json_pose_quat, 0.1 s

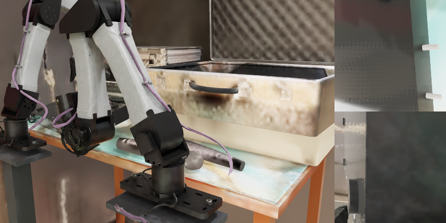R 110 132 48, 60 76 -24, 20 -44 -88, 61. L 312 355 156, -21 38 -90, 89 -30 -34, 89. Camera -444 -614 309, 77 59 -22, 61 -79 0
{"right": {"position": [0.110, 0.132, 0.048], "rotation": [0.524, -0.782, 0.090, -0.326], "gripper": 0.061}, "left": {"position": [0.312, 0.355, 0.156], "rotation": [0.223, -0.806, -0.548, -0.022], "gripper": 0.089}}

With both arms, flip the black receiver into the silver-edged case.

{"right": {"position": [0.080, 0.143, 0.041], "rotation": [0.504, -0.796, -0.023, -0.335], "gripper": 0.051}, "left": {"position": [0.303, 0.365, 0.155], "rotation": [0.248, -0.804, -0.539, -0.016]}}
